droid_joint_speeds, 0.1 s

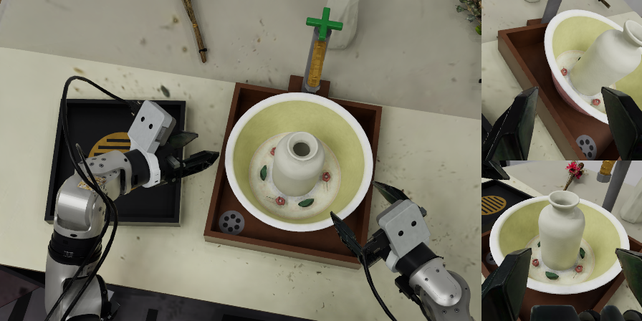R joints -23 -43 -9 -35 39 51 29, 312 -101 162, 68 67 -32, 72 -70 6, 70. L joints -44 44 9 1 -43 74 -34, 364 130 141, 59 -68 -43, -56 -73 38, 49. Camera 65 19 941, 34 6 -94, 18 -98 0

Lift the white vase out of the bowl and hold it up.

[-0.43, 0.40, 0.50, 0.50, -0.21, -0.25, -0.21, 0.15, -0.92, -0.68, 0.37, 1.13, 0.17, 0.66, 1.06, 0.40]
